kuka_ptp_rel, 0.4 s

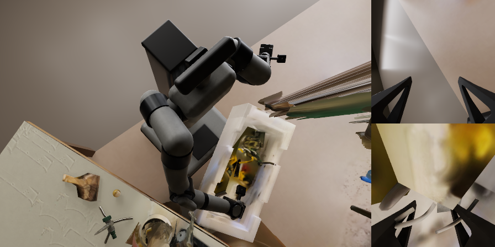R joints -26 21 -53 -59 -47 6 -66, 456 -166 -227, -16 -9 -98, 91 38 -18, 67. L joints 33 11 52 -73 -4 27 2, 34 585 -290, -8 63 -77, 61 -58 -54, 89. Torso joints 575. Base. Camera 197 -209 1134, -13 12 -98, 68 73 0

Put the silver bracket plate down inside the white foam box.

R: PTP_REL {A1 -4.84, A2 5.78, A3 -3.46, A4 -11.30, A5 5.75, A6 4.75, A7 -5.63}
R: GRIP(68.1)
L: GRIP(89.0)
